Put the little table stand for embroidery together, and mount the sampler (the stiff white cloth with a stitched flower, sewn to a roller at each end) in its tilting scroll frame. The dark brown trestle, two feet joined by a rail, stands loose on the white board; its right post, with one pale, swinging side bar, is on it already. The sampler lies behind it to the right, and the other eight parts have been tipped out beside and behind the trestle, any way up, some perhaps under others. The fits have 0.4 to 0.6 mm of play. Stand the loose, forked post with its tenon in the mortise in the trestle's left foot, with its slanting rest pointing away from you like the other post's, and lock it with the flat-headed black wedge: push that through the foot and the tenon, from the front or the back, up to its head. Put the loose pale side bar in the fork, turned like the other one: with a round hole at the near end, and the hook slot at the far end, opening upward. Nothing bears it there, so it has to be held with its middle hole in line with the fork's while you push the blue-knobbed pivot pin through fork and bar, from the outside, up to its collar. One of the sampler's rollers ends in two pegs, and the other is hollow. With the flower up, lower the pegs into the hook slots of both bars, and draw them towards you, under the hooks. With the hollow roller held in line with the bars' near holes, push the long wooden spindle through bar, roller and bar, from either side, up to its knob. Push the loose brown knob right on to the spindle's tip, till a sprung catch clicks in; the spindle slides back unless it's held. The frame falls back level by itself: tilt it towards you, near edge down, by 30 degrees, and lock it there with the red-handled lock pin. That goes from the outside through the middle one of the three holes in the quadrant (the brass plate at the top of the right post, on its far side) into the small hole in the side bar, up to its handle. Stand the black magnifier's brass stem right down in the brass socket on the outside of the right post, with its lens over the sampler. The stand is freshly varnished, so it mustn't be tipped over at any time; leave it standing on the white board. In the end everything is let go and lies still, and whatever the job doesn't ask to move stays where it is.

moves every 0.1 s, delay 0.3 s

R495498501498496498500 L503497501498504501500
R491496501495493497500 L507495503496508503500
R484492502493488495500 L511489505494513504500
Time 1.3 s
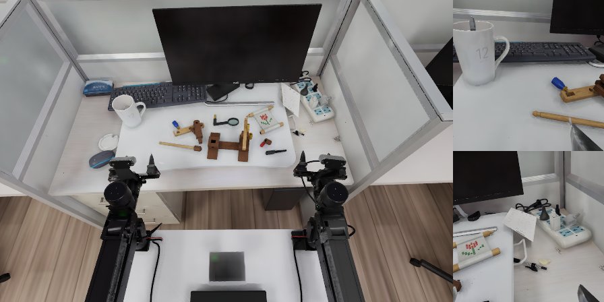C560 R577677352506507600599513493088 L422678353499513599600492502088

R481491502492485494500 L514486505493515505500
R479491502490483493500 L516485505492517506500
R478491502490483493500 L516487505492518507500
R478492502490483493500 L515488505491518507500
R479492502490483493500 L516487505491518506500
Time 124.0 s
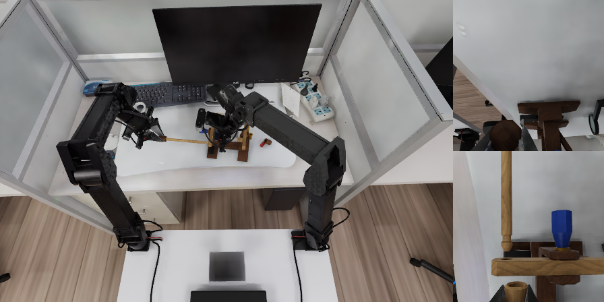C560 R487676370451586515514491599016 L439684370549587494514499599020

R501506501499499500490
R501507501
R499507501
R499507500
R498507500
R500506499
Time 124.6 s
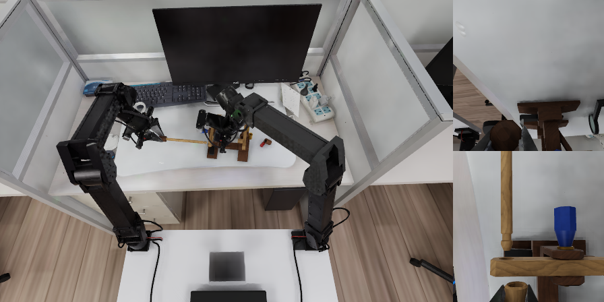C560 R487678370452586514514492599016 L439684370549587494514499599020

R500502499
hold
hold
hold
R499503499
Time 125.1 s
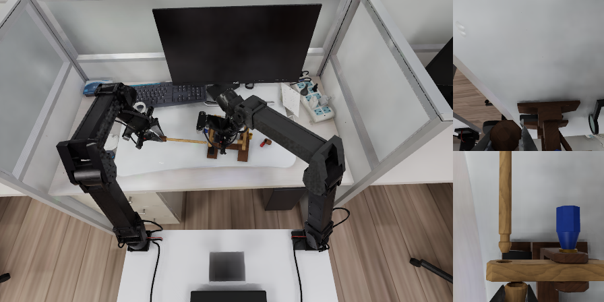C560 R487680370451586514513492599016 L439684371549587494514499599020

R499506500
R499507499
R499507499499500501490
R499504496
R498501494
R499499493
R499499491
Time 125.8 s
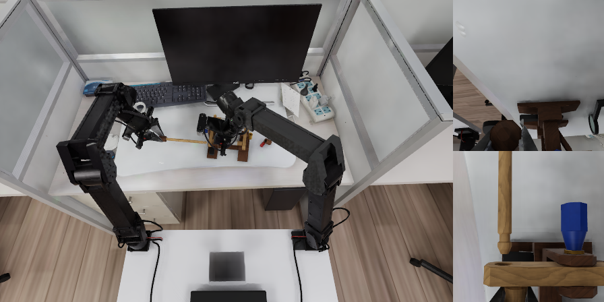C560 R487683370451586513513492599016 L439684371549587494514499599020

R499499493
R499499495
R500499497
R500499497
R500499497
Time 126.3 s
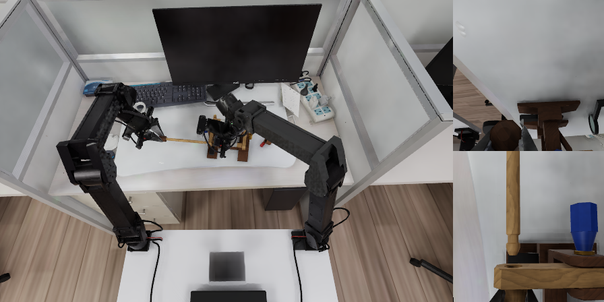C560 R487683368450586514514492599016 L439684371549587494514499599020

R500499497
R500500497
R500500498
hold
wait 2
L503499501500501500490
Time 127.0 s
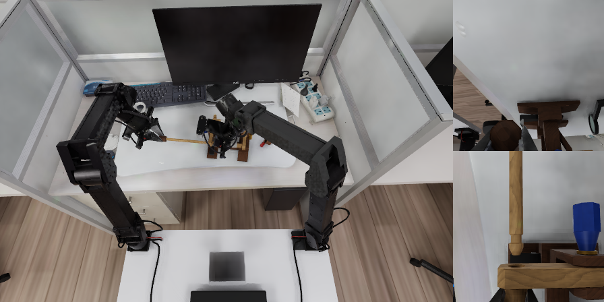C560 R487683368450586514514492599016 L439684371549587494514499599020

L505499501
L507498501
L507498500
L507499500
L507499500
L505498500
L503498500
L501498500
